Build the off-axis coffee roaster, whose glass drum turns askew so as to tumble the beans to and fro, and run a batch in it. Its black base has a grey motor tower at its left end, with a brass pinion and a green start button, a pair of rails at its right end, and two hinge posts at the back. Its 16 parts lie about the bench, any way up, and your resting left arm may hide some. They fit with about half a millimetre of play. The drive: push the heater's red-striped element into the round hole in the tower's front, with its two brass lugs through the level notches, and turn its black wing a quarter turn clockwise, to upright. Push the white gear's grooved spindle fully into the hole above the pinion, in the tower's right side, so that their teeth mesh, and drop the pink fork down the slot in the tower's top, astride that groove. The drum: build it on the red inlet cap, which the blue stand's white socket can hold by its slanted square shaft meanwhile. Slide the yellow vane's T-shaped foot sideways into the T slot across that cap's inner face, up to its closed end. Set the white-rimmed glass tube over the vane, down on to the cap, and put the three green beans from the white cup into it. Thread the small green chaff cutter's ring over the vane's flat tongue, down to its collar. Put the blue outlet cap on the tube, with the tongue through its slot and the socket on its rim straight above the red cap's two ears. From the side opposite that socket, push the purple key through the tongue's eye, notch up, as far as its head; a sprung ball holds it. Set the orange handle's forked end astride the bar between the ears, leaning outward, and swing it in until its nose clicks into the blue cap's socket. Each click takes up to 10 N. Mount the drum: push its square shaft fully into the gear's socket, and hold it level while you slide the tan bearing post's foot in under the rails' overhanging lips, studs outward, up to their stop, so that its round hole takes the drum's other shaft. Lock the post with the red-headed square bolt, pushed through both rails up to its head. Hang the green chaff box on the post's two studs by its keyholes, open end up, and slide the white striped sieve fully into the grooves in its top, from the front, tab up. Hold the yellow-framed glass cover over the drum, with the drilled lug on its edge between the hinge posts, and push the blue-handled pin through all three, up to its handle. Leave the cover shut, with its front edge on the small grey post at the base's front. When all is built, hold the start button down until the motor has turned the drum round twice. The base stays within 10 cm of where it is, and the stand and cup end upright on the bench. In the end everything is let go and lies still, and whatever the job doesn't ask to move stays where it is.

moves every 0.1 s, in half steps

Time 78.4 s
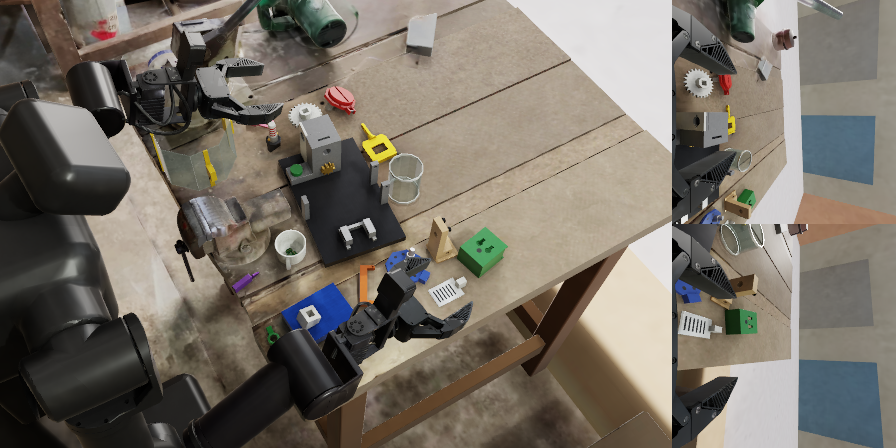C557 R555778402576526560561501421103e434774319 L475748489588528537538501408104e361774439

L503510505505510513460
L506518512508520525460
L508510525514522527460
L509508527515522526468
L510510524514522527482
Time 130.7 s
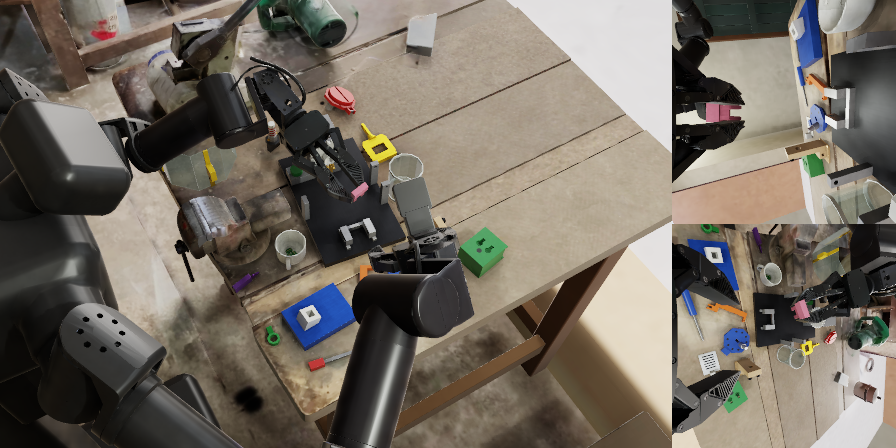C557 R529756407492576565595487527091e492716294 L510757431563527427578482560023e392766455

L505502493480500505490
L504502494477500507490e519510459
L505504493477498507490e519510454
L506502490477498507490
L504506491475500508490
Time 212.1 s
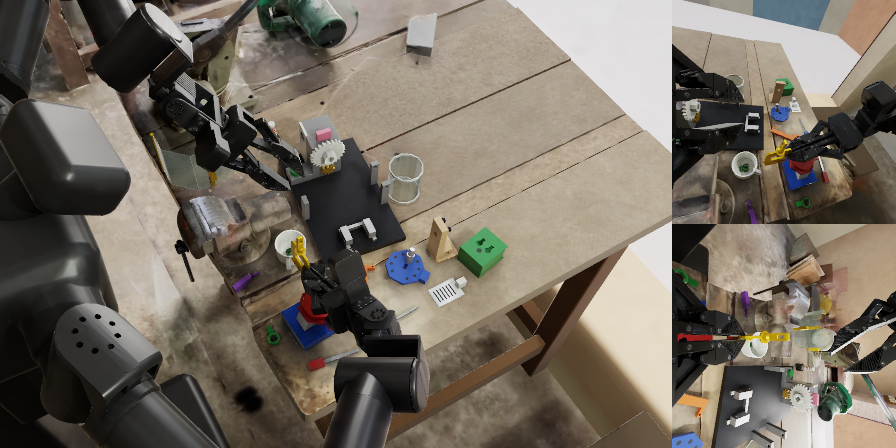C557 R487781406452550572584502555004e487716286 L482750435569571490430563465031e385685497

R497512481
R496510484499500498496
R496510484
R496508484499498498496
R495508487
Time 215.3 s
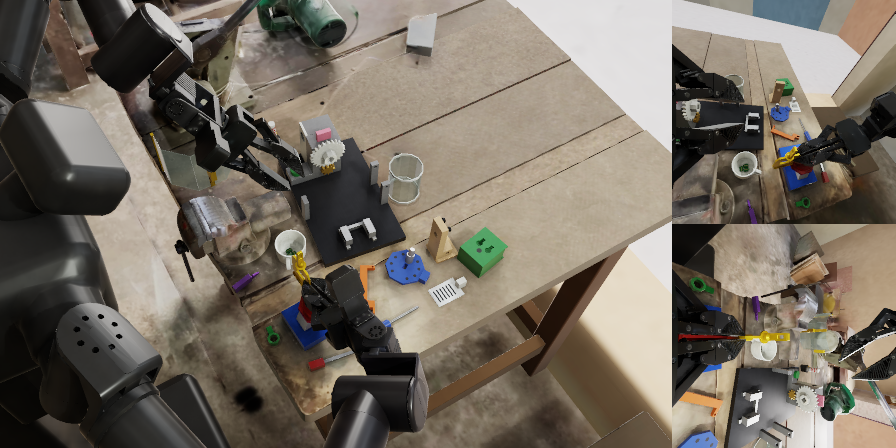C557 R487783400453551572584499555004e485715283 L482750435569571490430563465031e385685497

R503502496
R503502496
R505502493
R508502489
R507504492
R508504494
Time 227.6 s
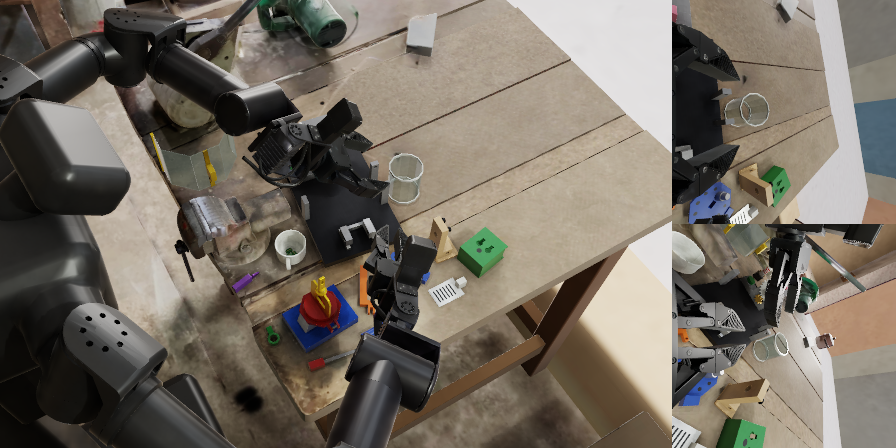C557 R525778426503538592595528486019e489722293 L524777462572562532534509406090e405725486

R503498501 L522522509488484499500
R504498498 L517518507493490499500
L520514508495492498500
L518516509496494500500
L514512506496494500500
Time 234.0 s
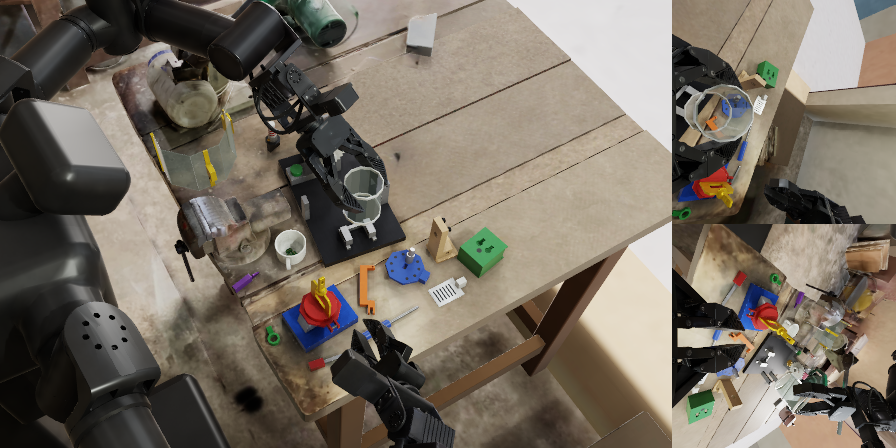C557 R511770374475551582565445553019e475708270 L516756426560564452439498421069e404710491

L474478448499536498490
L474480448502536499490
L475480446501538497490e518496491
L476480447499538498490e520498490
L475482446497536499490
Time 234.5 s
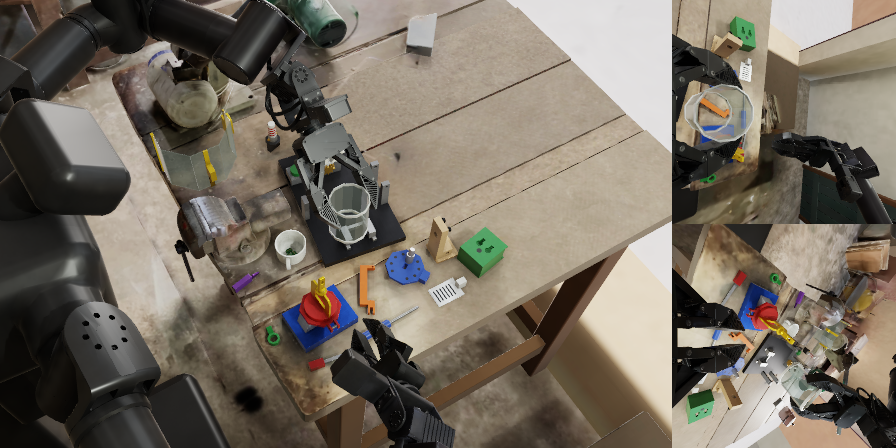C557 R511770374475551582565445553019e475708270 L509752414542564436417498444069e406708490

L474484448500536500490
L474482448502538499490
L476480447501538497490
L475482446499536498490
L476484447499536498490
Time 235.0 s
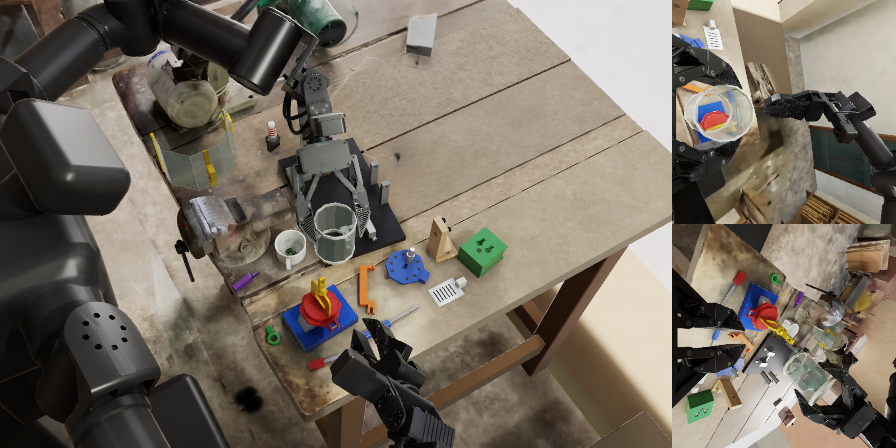C557 R511770374475551582565445553019e475708270 L501749400518563425403497475069e413705486

L477484449500536500490
L486488469500522500490
L490490471501518497490e520506483
L486492471501520497490
L485490465497520499490
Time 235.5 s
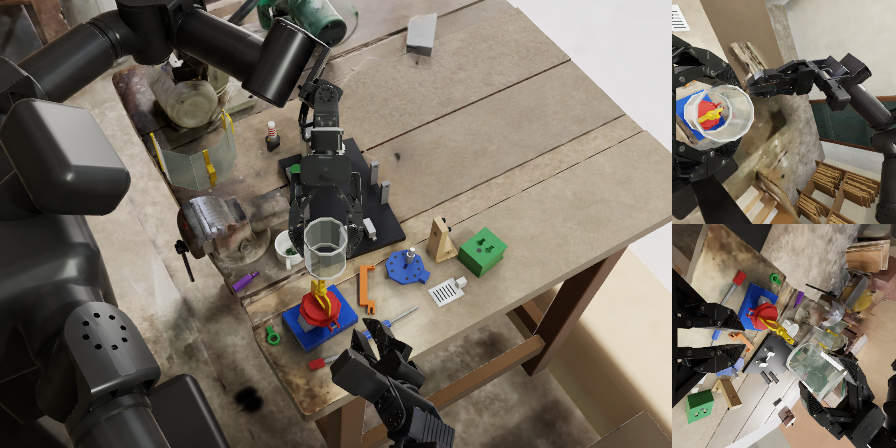C557 R511770374475551582564445553019e475708270 L495746391499563423400498500069e420706480

L490494476498514501490
L495504485500510500490
L496510488500508500490
L497512490
L495512491500504500490
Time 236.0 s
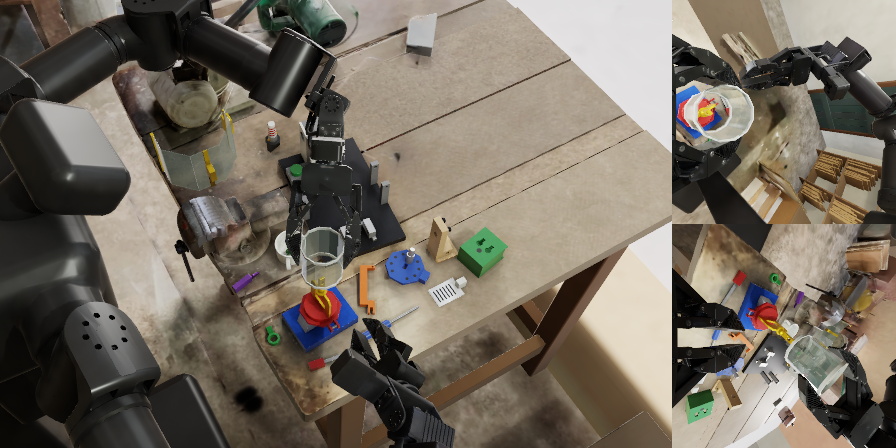C557 R511770374475551582564445553019e475708270 L494748387493563423400498508069e423706478

L495510491500506500490
L495510491500506500490
L498508492
L500502496
hold
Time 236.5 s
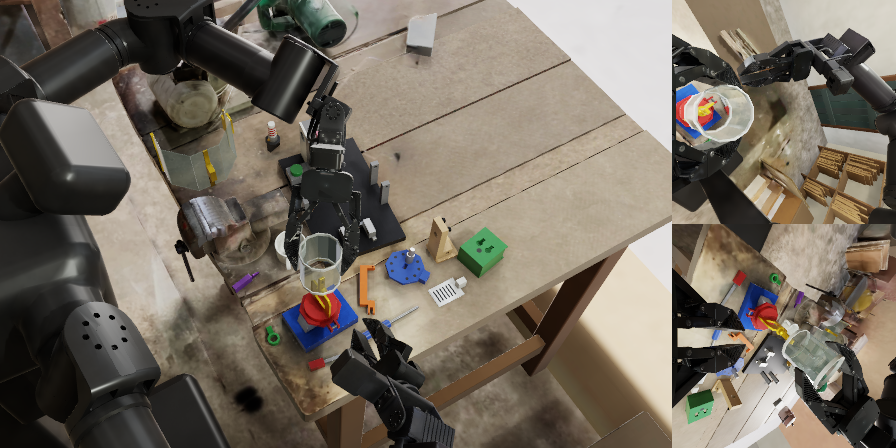C557 R511770374475551582564445553019e475708270 L493750386490563423401498510069e424708477

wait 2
L504502500499500503490
L505506502
L503516501
L500524500
L499532498
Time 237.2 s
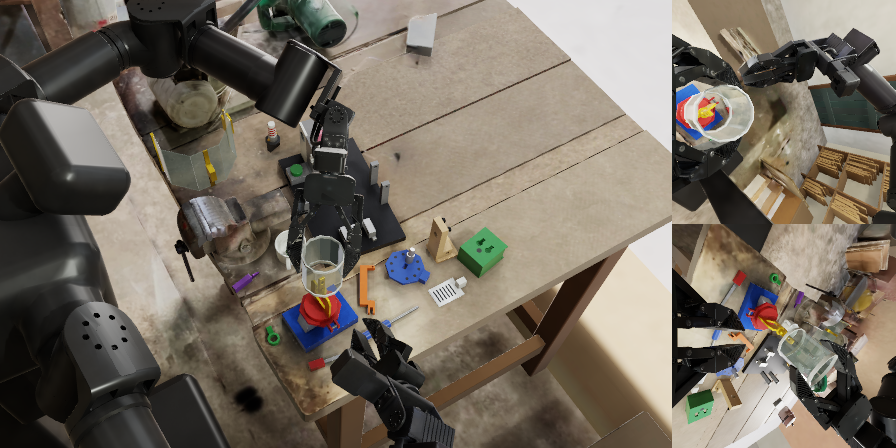C557 R511770374475551582564445553019e475708270 L494753386490563423401497511069e424709476

L499536498
L497540499
L497540499
L497540499
L499538498
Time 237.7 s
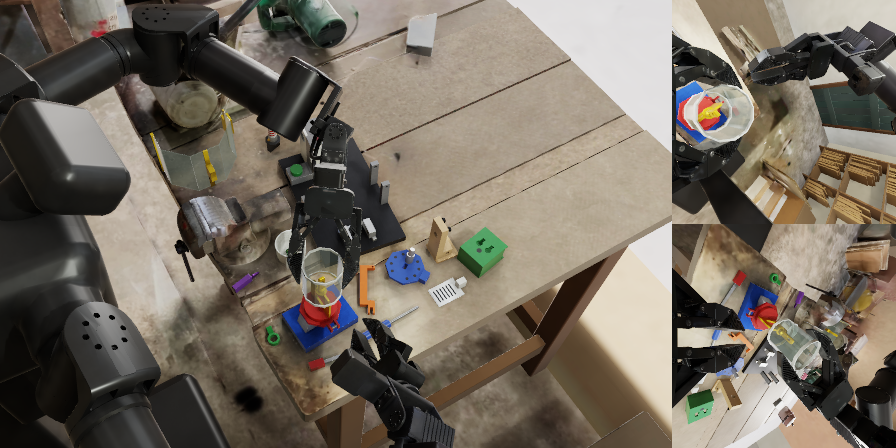C557 R511770374475551582564445553019e475708270 L493762386490563423401497511069e424713476

L499538498
L496538497
L496538497
L497534499
L499524498
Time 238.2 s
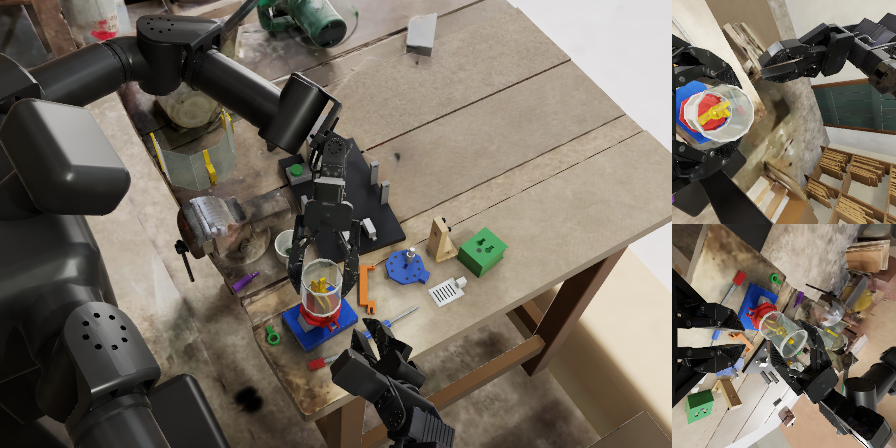C557 R511770374475551582564445553019e475708270 L493771386490563423401497511069e423718474

L499520498e499520494
L499518498
L498512496
L499510498
L499512498
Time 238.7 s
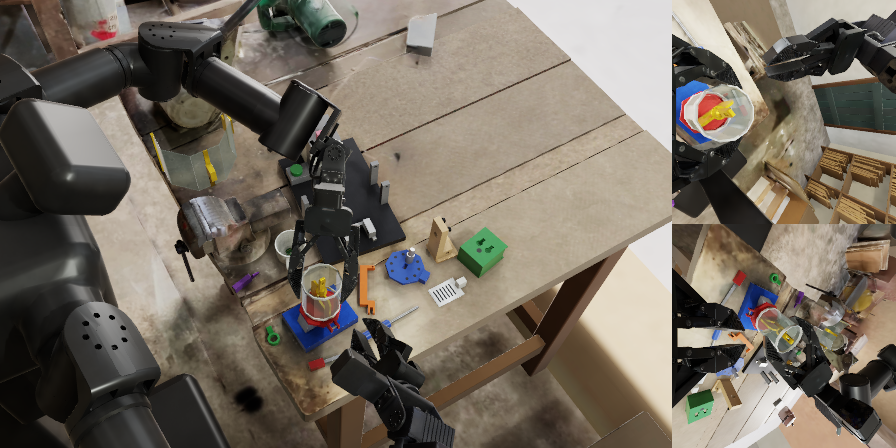C557 R511770374475551582564445553019e475708270 L493775386490563423401497511069e423721474

L499510498
L499506498
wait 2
L500502500
L501502502
L502504499
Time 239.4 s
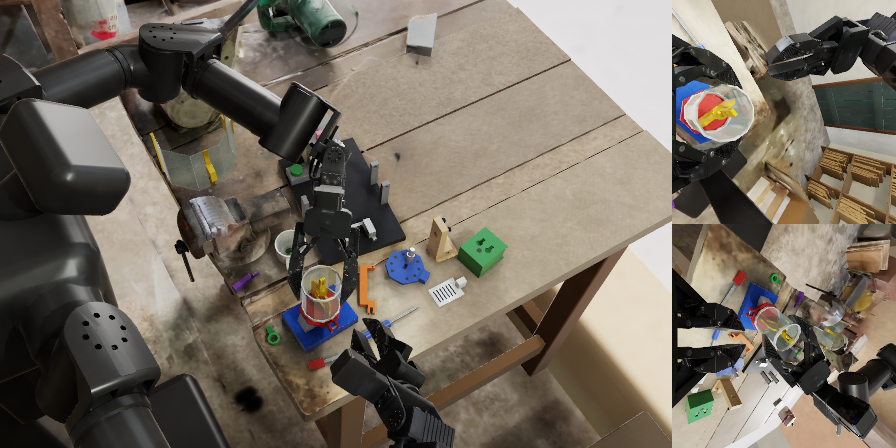C557 R511770374475551582564445553019e475708270 L493776386490563423401497511069e423722473

L501504497
L501504497
L500504500
hold
hold
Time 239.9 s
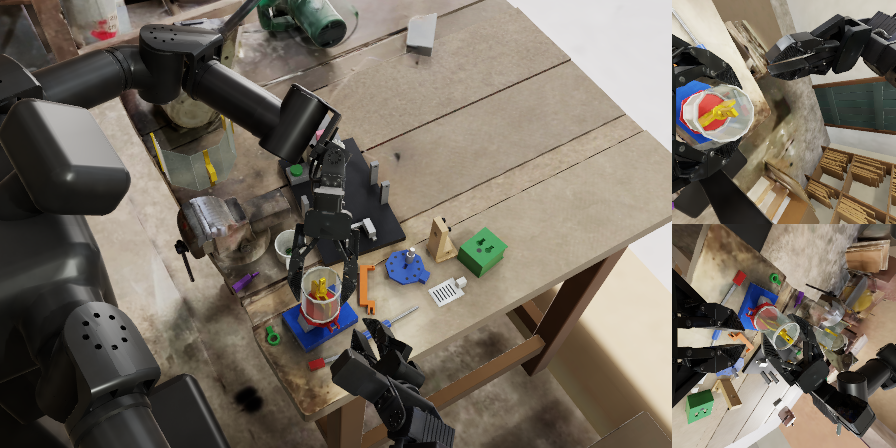C557 R511770374475551582564445553019e475708270 L493777386490563423401497511069e423722473

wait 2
L500504500501500502490
L502506499
L501506497
L501506497
L501504497
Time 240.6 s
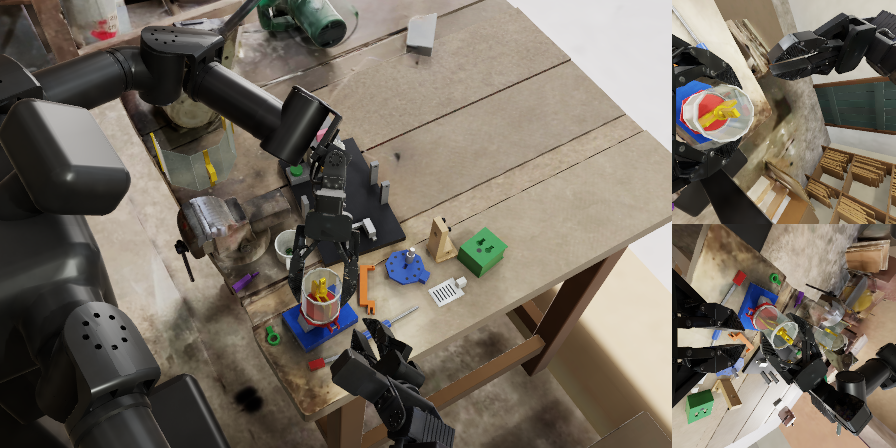C557 R511770374475551582564445553019e475708270 L493778386489563423401496511069e423722473

hold
hold
hold
L500500500498500501516
L500500500498500501516
L500500500500500500515
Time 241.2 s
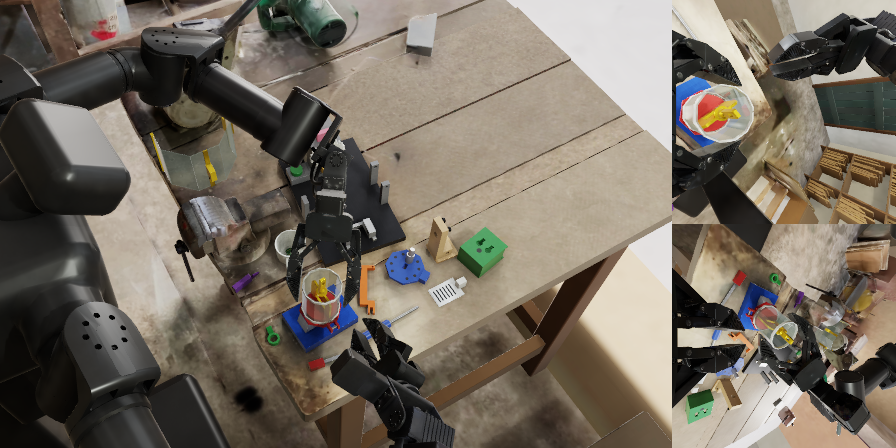C557 R511770374475551582564445553019e475708270 L493779386489563423401496511080e423723472

L499500498500502500507
hold
hold
hold
hold
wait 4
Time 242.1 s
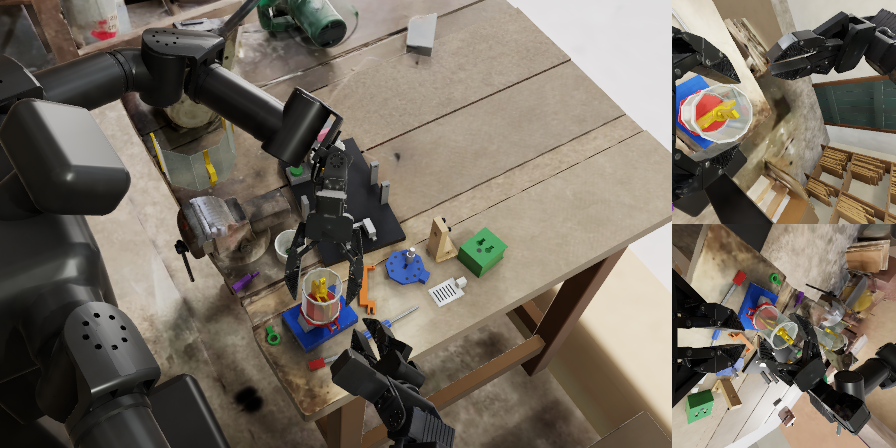C557 R511770374475551582564445553019e475707270 L493778385488563423401496511084e424723472

R488476513501508506540 L500492509
R477450525500516513540 L502486517
R472436528500518513539 L505480522
R480456517501510506521 L505484515
R480458517501510506510 L507482523504500498500
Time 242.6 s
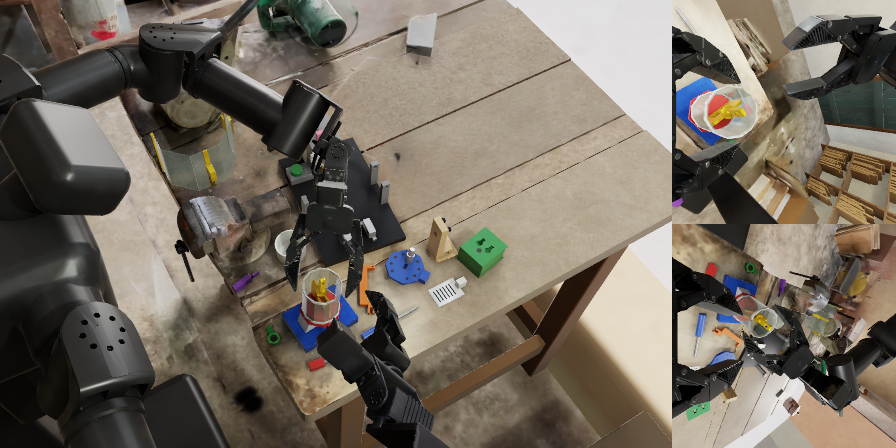C557 R507760379480549585575452545066e469702265 L493776389488563423401495512084e423721474

R479448524500518513500 L506474535507502496500
R472436530502518513500 L509470545510502493500
R480458517501512506500 L508478529508502494500
R477462521500514509500 L506482535513504491500
R472456532501522515500 L506482546521508487500
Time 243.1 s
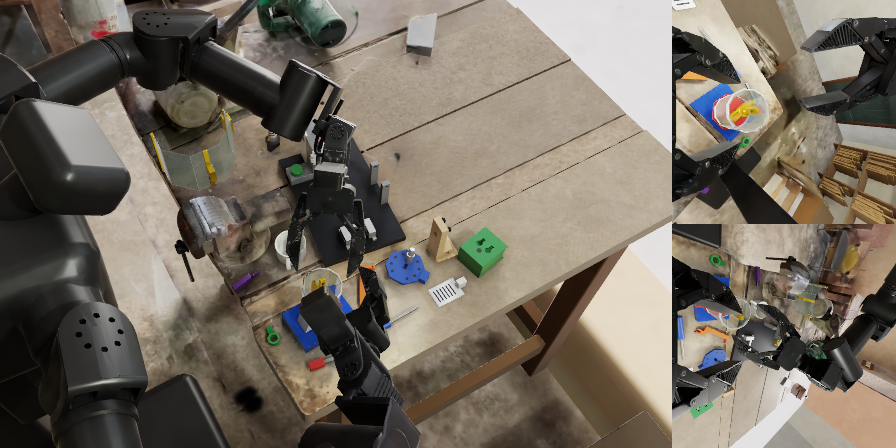C557 R501748386489546588587461531068e463697261 L494772398489571430401499515084e422715477

R469456531502518513500 L507480546521506487500
R464466536503520514500 L508480547524508486500
R460472545503528519500 L507482557529510483500
R449484550504528521500 L507478563533510481500
R449494550504528521500 L507478563533512481500
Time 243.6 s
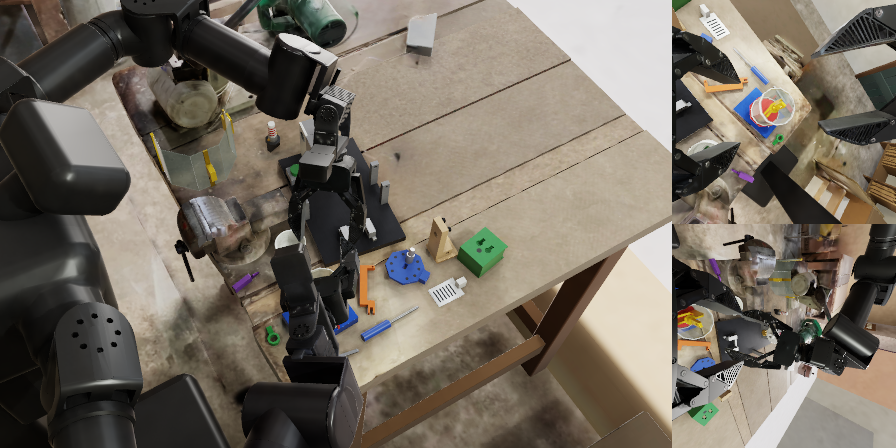C557 R493741397505543590597476506068e461695260 L495769412495587451403508524084e420706480

R448508553503528523500 L507476563531512482500e488466513
R447512554502526521500 L507476563531512482500e487470513
R448528549500522518500 L507480555528510484500
R453542544499520516500 L506482546526508485500
R455550536497516517500 L505484540521506487500
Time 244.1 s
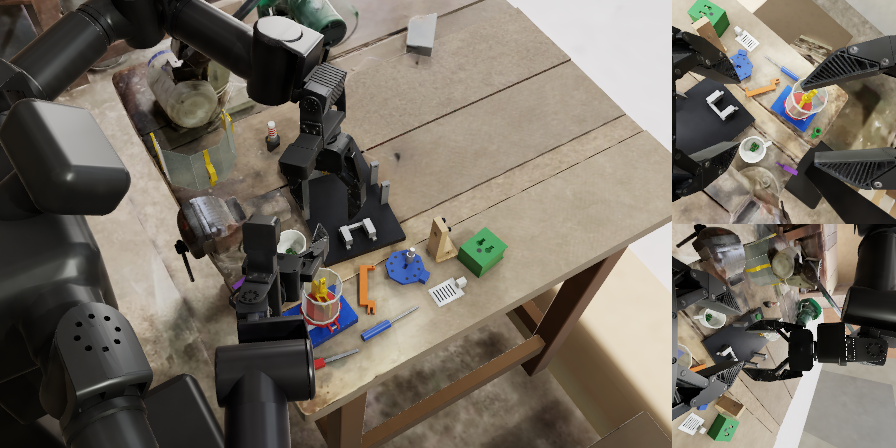C557 R483747409520543588598492482068e473703268 L497765426504597475407513535084e418698483

R459556530496512515500 L502488521510504493500
R464564527496512513500 L501494506
R466572526494512514500
R475550517496506509500
R481552512496502506500e505548522
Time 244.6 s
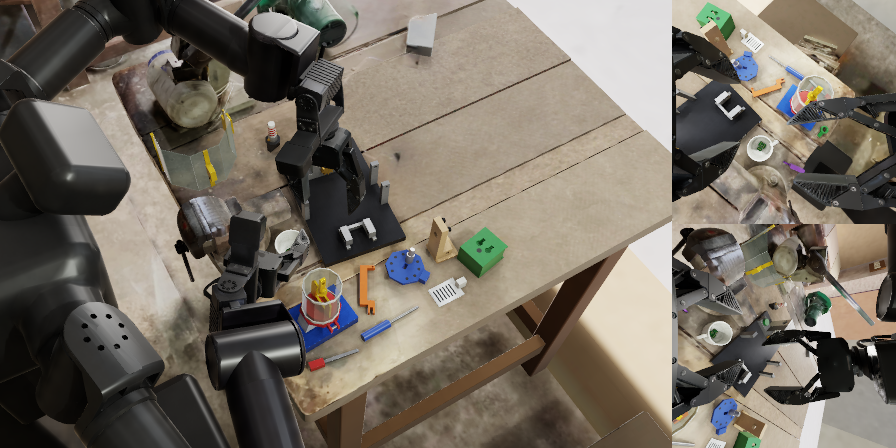C557 R476760416524547585596499473068e482715279 L497764428506597477408514537084e417697483

R488566513496504506500e500556522
R484580513496506509500
R486556507496504506500
R490558503497498504500
R500568504
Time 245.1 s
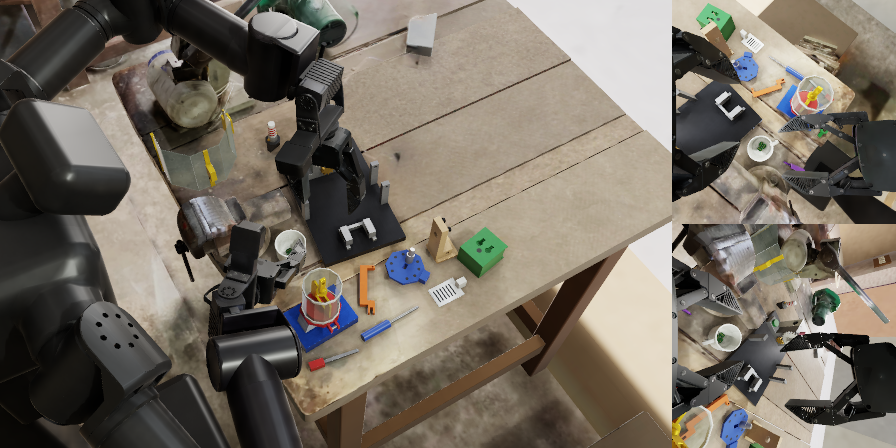C557 R475774419525548584596501471068e482725283 L497764428506597477408514537084e417697483

R497580499494498501500
R493560499
R498546505498498501500
R501542511
R500540509498498501500
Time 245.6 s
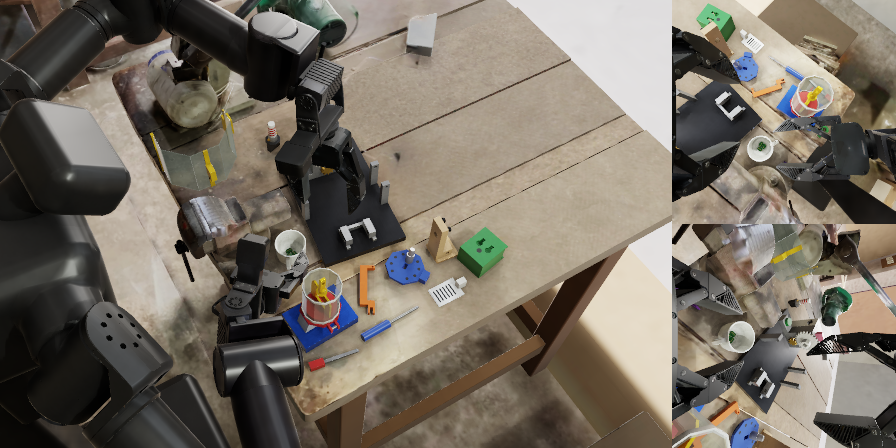C557 R475786421524549584596500473068e481731286 L497764428506597477408514537084e417697483

R499532507
R501526506
R498522505
R497520504498498501500
R499520503
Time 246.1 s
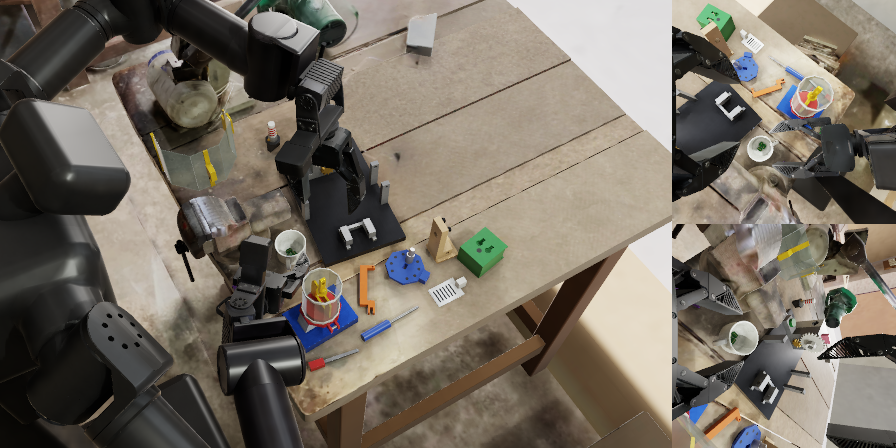C557 R476790423523549584597500474068e481733288 L497764428506597477408514537084e417697483

R501520502
R499520503
R498514501
R497508499
R496506497
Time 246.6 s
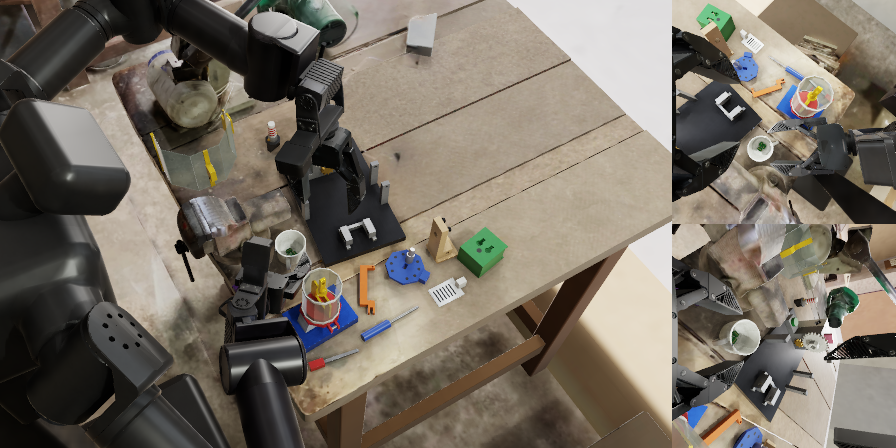C557 R476792424523550584597500474068e481734289 L497764428506597477408514537084e417697483

R496506497
R496506497
R496506497
R496506497
R499504498
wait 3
R505514518
R510524533
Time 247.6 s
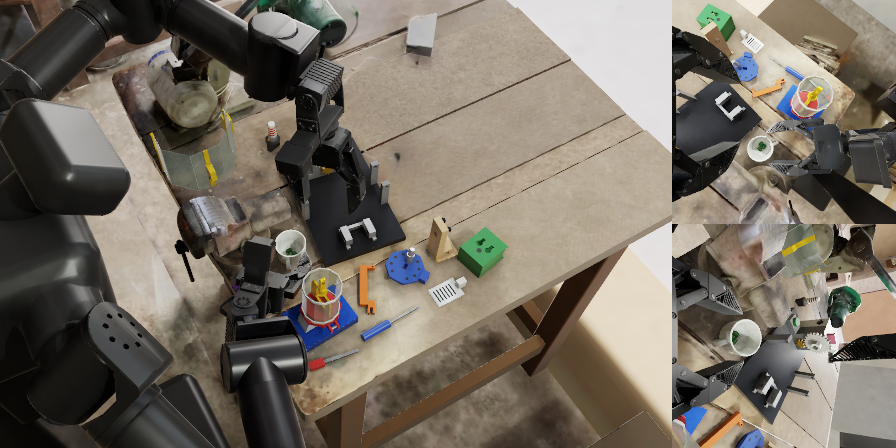C557 R476794425523550584597500474068e481735291 L497764428506597477408514537084e417697483

R508518529499500498500
R510512524
R510510524
R509510522
R510506520
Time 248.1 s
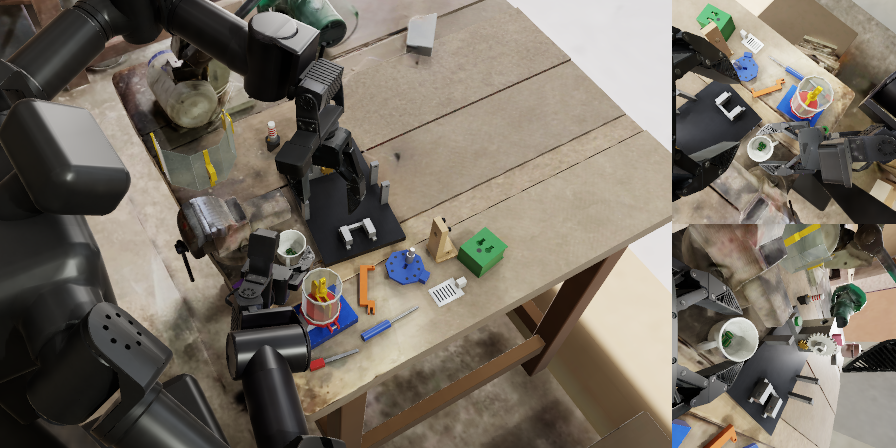C557 R478799431523551583597499474068e482740297 L497764428506597477408514537084e417697483

R509502513
R508500512
R507502514
R508502516
R507502514
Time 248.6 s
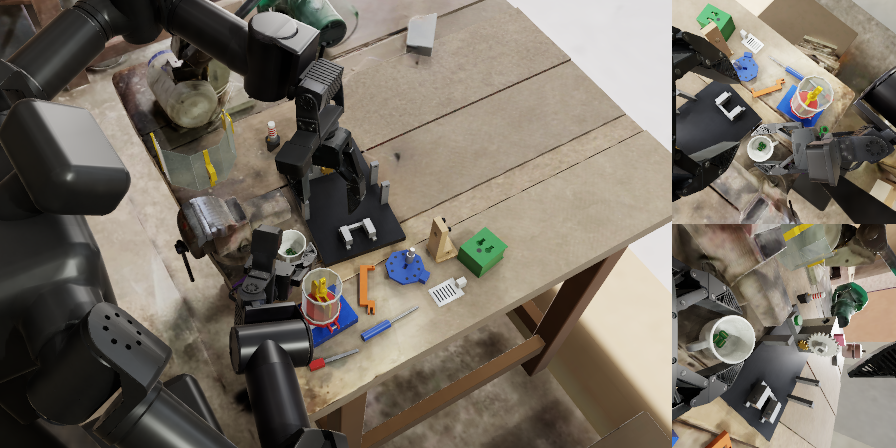C557 R478800434523551583597499474068e482741300 L497764428506597477408514537084e417697483

R507500510501500497460
R504498504501500497460
R504496503502500499460
R503496501502500499460
R503498501500500500460
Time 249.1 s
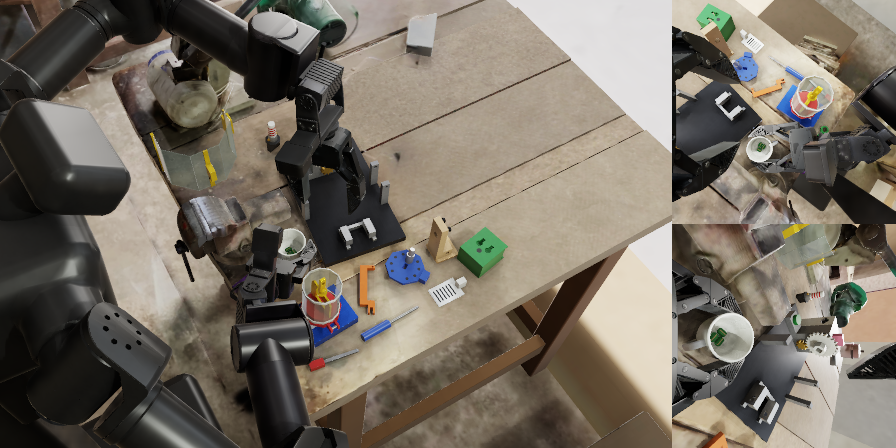C557 R479801435523550584597499474060e482742301 L497764428506597477408514537084e417697483

hold
hold
hold
R503496501
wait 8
R500484500
R500466500
R504440496502500495490
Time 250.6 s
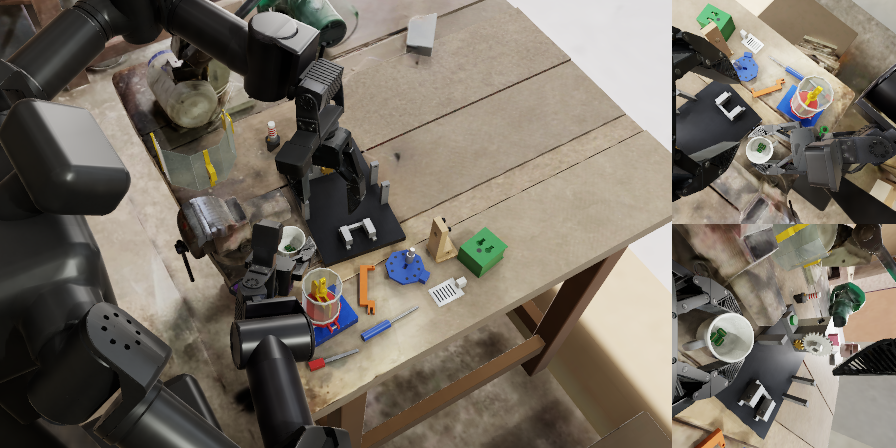C557 R479796435523550583597498474060e483740300 L497764428506597477408514537084e417697483

R506422490503500487490
R511404477502500477490
R512392467502502468490
R514388461502502463490
R511390461502500463490
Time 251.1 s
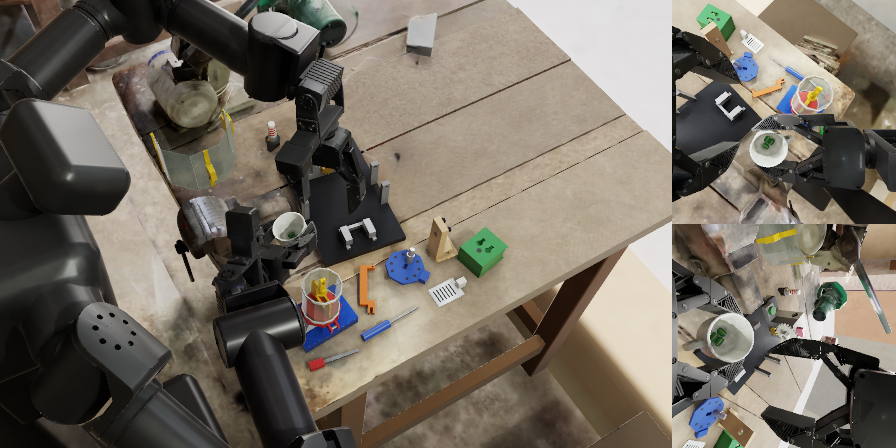C557 R482775428535544583594478473060e486731294 L497764428506597477408514537084e417697483

R515390459502500463490e498462465
R517388458501502462490e496462466
R524396450502502463490
R531402446503500465490
R544436444500502473490
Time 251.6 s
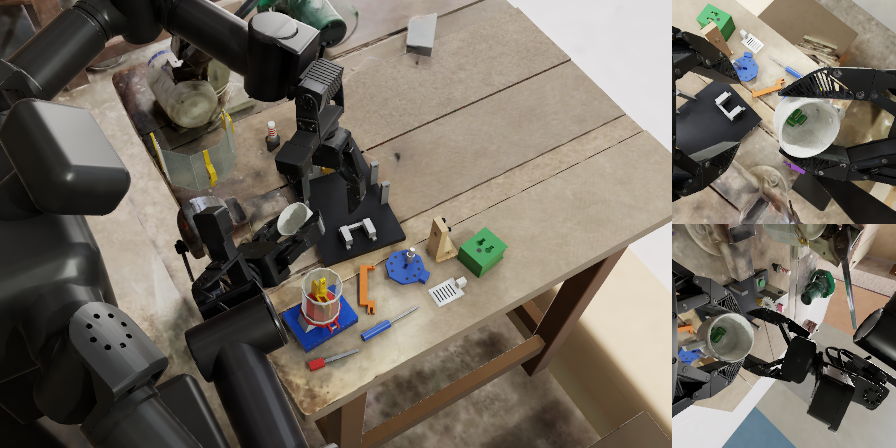C557 R488747414548529583580448472060e483717282 L497764428506597477408514537084e417697483

R547464447500500482490
R551482445500500487490
R534498460499502494490
R536514464495502494490
R547518460494500488490
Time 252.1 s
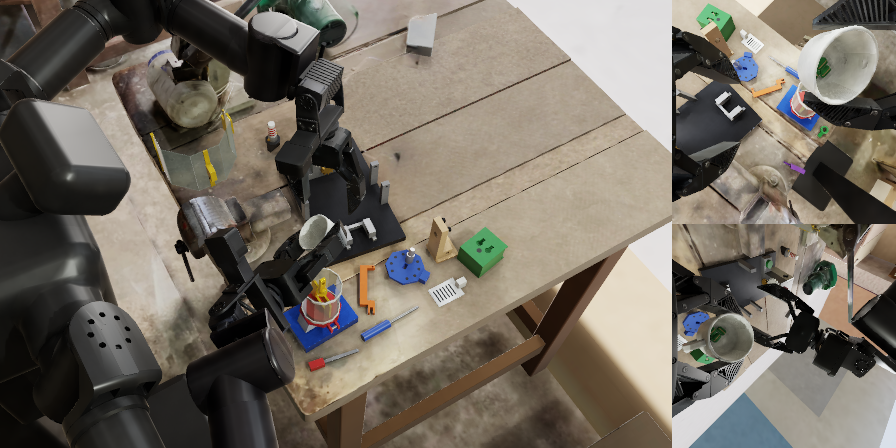C557 R498742404550523583573438473060e473706268 L497764428506597477408514537084e417697483

R560524450493502486490
R550536461487500479490
R545544475481500471490
R534548487480500470490
R524542495484498472490
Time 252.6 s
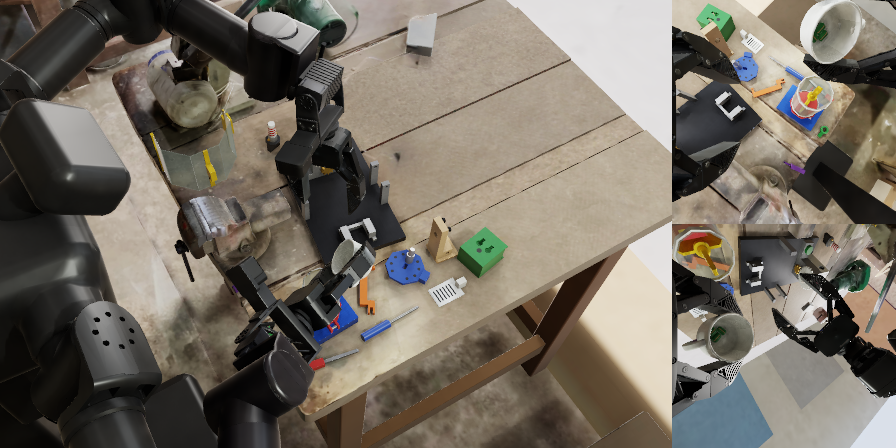C557 R510748398555519581555418482060e470704265 L497764428506597477408514537084e417697483

R512532496490498485490
R509530495494500492490
R507528496494500492490
R505530497495500494490
R504526498496500496490
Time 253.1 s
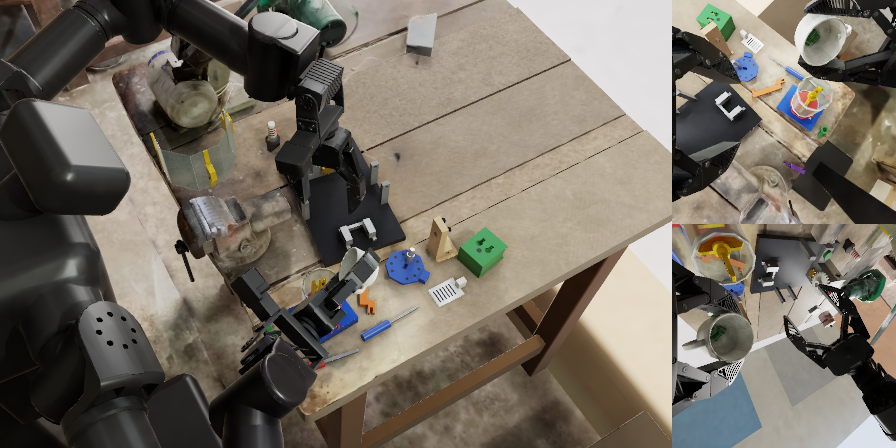C557 R513754398556518581547413487060e471707267 L497764428506597477408514537084e417697483

R504524498496500497490
R504522498496500496490
R504522498496500496490
R501518497
R499512498
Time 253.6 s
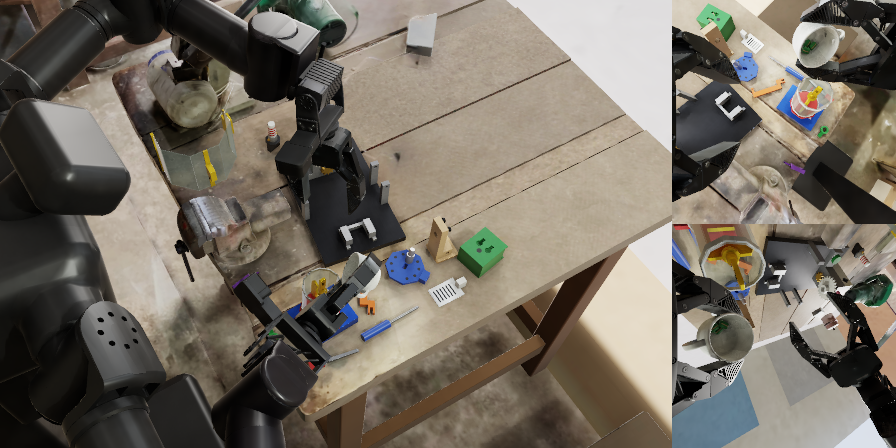C557 R514757397557518580544411489060e472709268 L497764428506597477408514537084e417697483

R499508498
R499508498
R499506498
R497506499
R497506499
R497506499
R497506499
R498504501
R500504500
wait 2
R492498502495494485490
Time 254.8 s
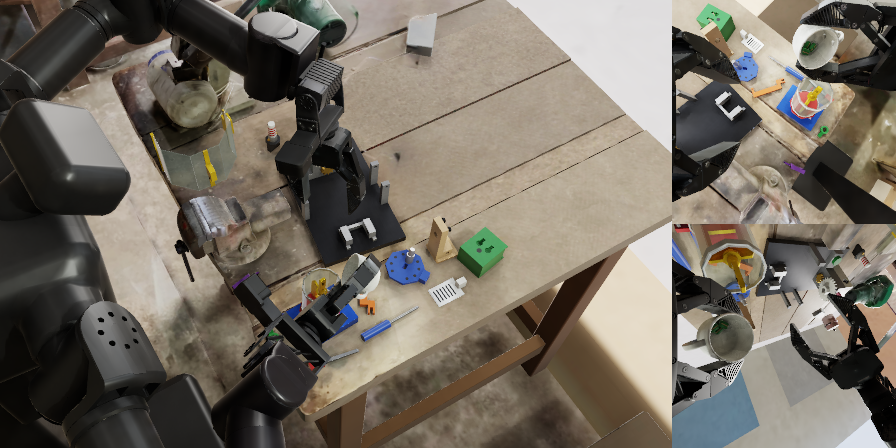C557 R513757397557517581541409490060e472709268 L497764428506597477408514537084e417697483

R484494504492490471490
R479498504489488470490
R477500507489486470490
R482498505489488470490
R486502503489490470490
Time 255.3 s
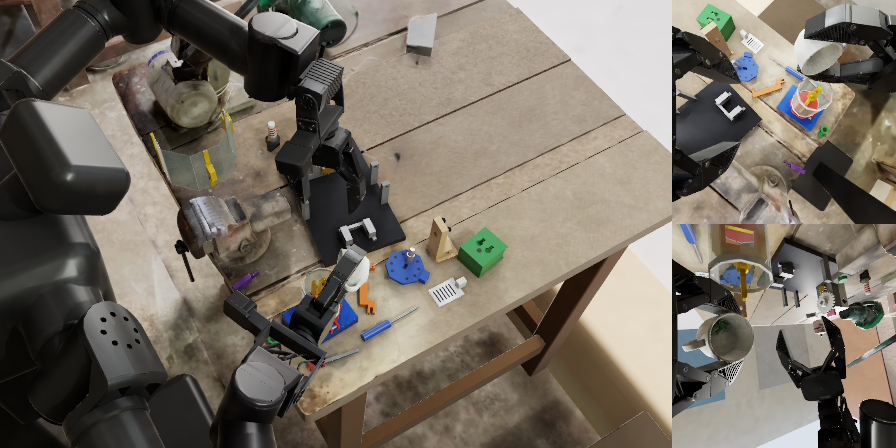C557 R509755399551509585516401501060e472710268 L497764428506597477408514537084e417697483

R486498503490490467490
R487502502491490469490
R487502502491490469490
R487502502492490466490
R487502500492492466490
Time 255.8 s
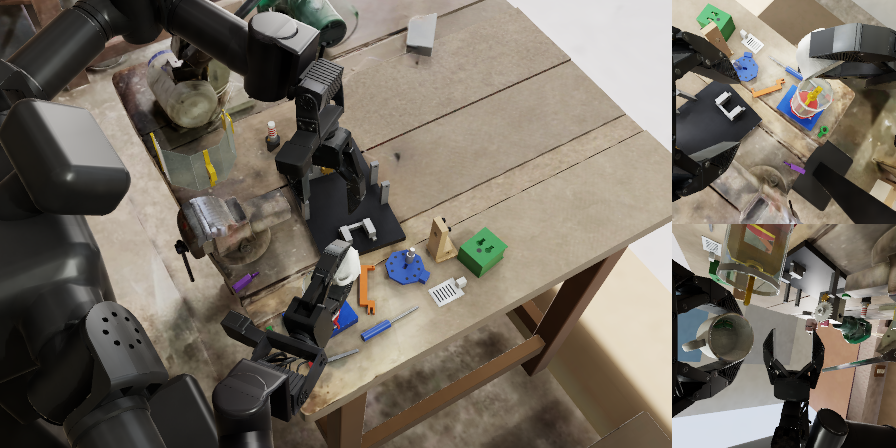C557 R505752400543499590479403508060e471712268 L497764428506597477408514537084e417697483

R488504499493492468490
R488504499494492467490
R490504498494494465490
R488508499494494465490
R488508499496494466490
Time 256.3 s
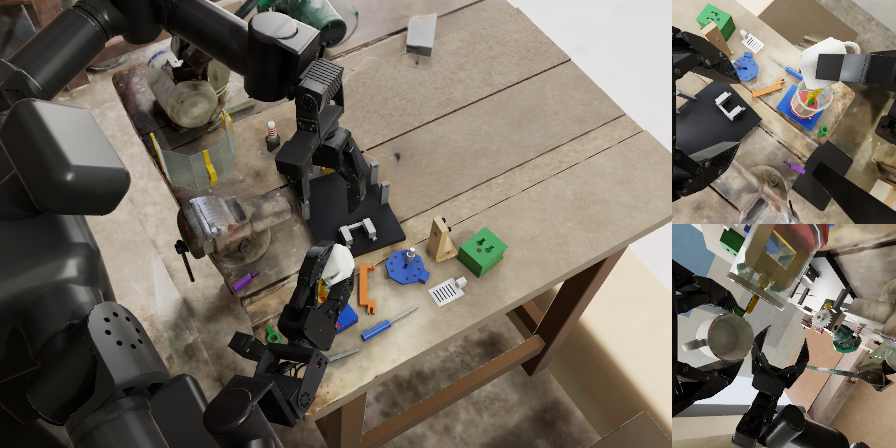C557 R501752401535491593451414510060e472714269 L497764428506597477408514537084e417697483

R490510498496496466490
R490512498498496465490
R496512497499498480490
R495512498497500481490
R490506498498498470490
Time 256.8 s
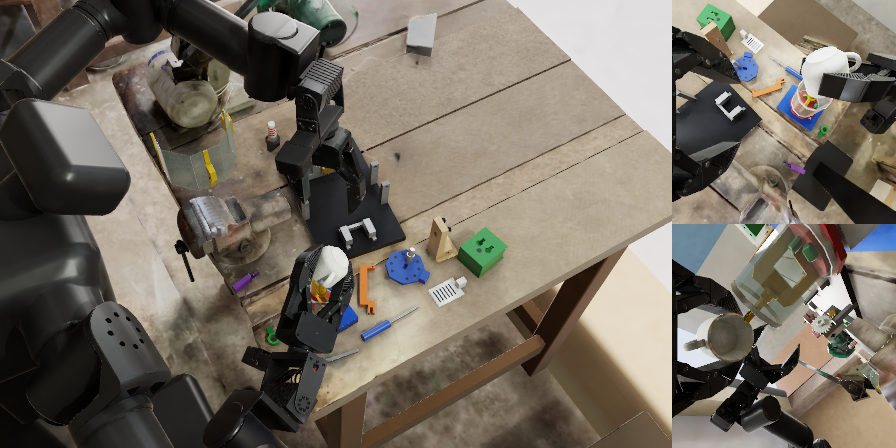C557 R498753401527483595427433509060e473718271 L497764428506597477408514537084e417697483

R495510498499498480490
R503508496
hold
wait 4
R500484500
R500466500501500502490
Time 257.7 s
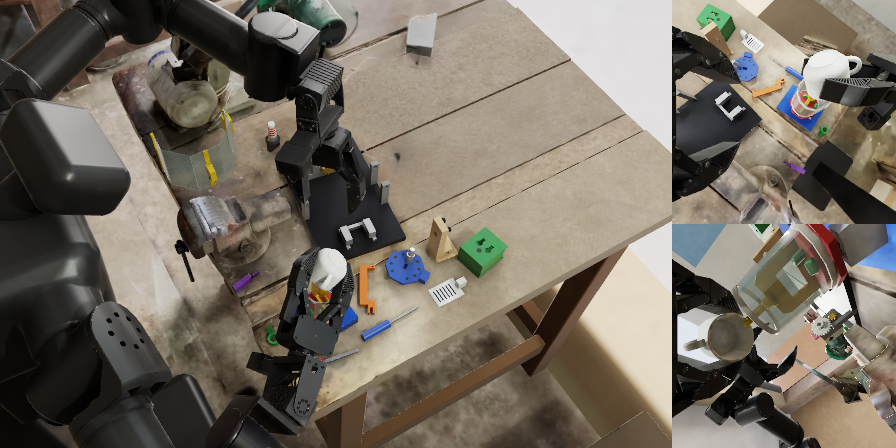C557 R498753400526482595424436509060e473719271 L497764428506597477408514537084e417697483

R491458509502500517490
R486460516500500531490
R477466521501498538490
R478472518503498537490
R476476519503498537490
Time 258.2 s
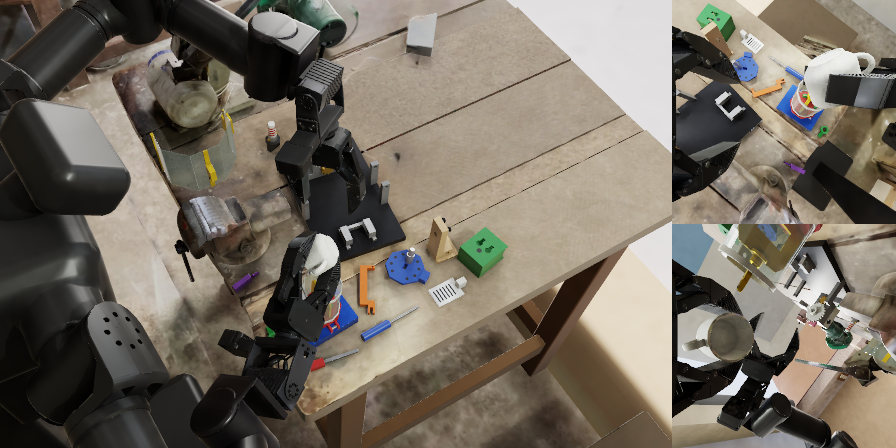C557 R495747403530490595444418509060e471713268 L497764428506597477408514537084e417697483

R478478518503498537490
R476478519503496537490
R479478520503496537490
R482480518503498537490
R484482517503498537490
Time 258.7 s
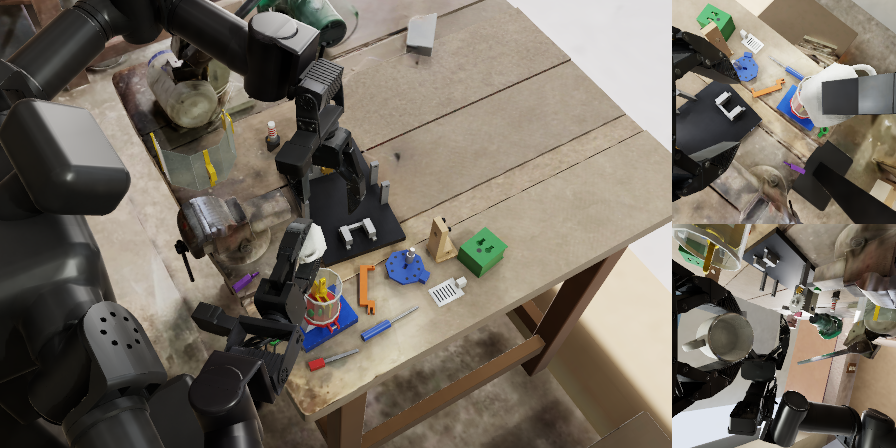C557 R489745407531502595481402508060e471710267 L497764428506597477408514537084e417697483

R487486518505496536490
R491488518506496533490
R496492518504496534490
R496492518505496536490
R497492517506496535490
